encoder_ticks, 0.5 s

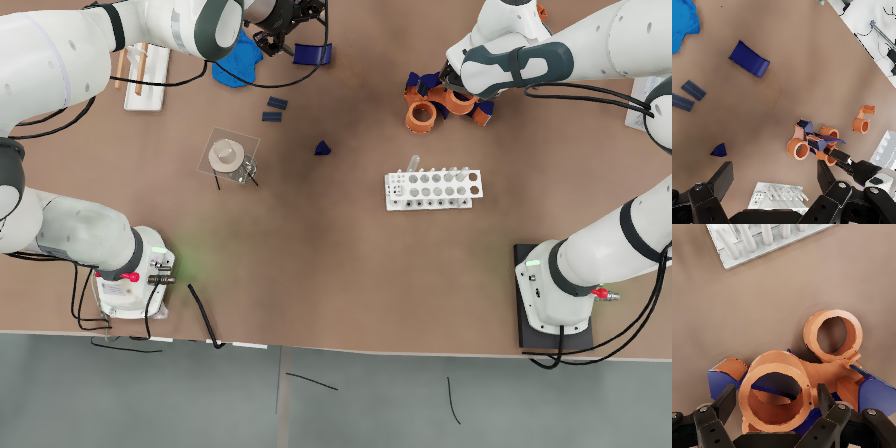R joints 19 9 8 -138 -1 147 -136, 442 -298 103, -1 1 -100, 29 96 1, 88. L joints -11 -9 -32 -131 -27 149 -52, 427 90 336, 23 -44 -87, 43 -75 50, 88. Camera -185 8 1154, 25 1 -97, 3 -100 -1
2268,2146,2143,480,2039,3717,500,88,1921,1951,1681,562,1735,3739,1451,88

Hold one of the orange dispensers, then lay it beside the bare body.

2269,2169,2140,479,2027,3743,509,88,1921,1951,1681,562,1735,3739,1451,88
